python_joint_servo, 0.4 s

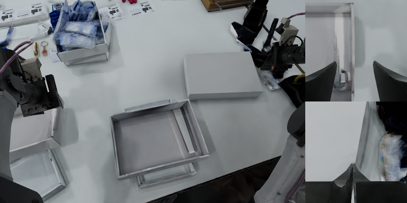R joints -41 137 126 -50 -30 -24, 466 -532 97, 65 11 -75, -7 -98 -20, 0. L joints 6 121 113 -55 6 3, 482 261 137, 45 -6 -89, 0 -100 7, 61. Camera 112 20 703, 46 -13 -88, -27 -96 0
right.servo_j([-0.709, 2.399, 2.207, -0.867, -0.528, -0.427])
right.gripper.move(0.000)
left.servo_j([0.100, 2.113, 1.968, -0.969, 0.109, 0.054])
left.gripper.move(0.061)

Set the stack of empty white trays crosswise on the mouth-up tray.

right.servo_j([-0.717, 2.420, 2.226, -0.871, -0.518, -0.439])
left.servo_j([0.105, 2.113, 1.957, -0.966, 0.106, 0.053])
